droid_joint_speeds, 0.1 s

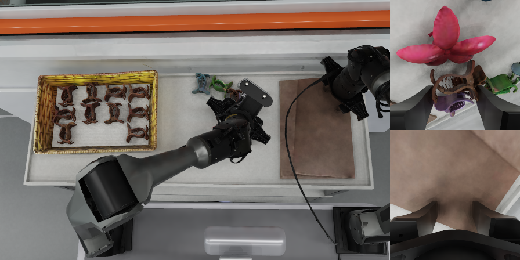R joints 5 103 -57 2 48 67, 311 -270 -59, 4 2 -100, 90 44 5, 51. L joints -61 111 -70 35 40 -47, 273 -34 -36, 49 -10 -87, 56 79 23, 53. Camera 3 0 846, 25 8 -96, -2 -100 -9

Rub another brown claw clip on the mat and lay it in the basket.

[0.00, 0.00, 0.00, 0.00, 0.00, 0.00, 0.42, -0.06, -0.20, -0.23, -0.14, 0.45, 0.18, 0.87]
